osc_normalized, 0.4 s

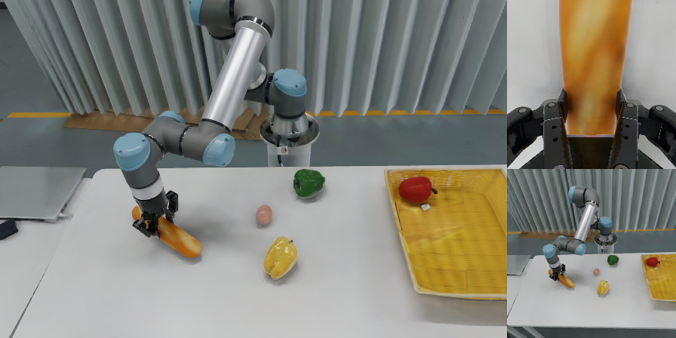R 665 0 28, 0 0 -100, -100 1 0, 48. Camera 969 579 824, -55 -45 -70, -58 81 -6

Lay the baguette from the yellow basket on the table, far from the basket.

[0.000, 0.000, -0.002, 0.000, 0.000, 0.000, 0.82]
